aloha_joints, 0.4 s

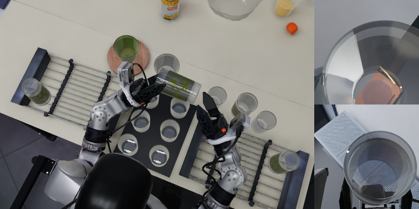R joints -22 -16 -19 -12 86 48 31, 308 -83 256, 49 68 54, 75 -1 -67, 71. L joints -28 3 13 -12 -73 44 -30, 323 24 271, 46 -66 60, -79 1 61, 62. Camera 41 -69 1020, 27 11 -95, 38 -93 0
[-0.496, 0.050, 0.231, -0.210, -1.272, 0.761, -0.517, 0.75, -0.375, -0.275, -0.326, -0.218, 1.497, 0.842, 0.539, 0.86]

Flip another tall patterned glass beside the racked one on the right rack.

[-0.496, 0.050, 0.231, -0.210, -1.272, 0.761, -0.517, 0.26, -0.463, -0.166, -0.234, -0.255, 1.439, 0.786, 0.400, 0.87]
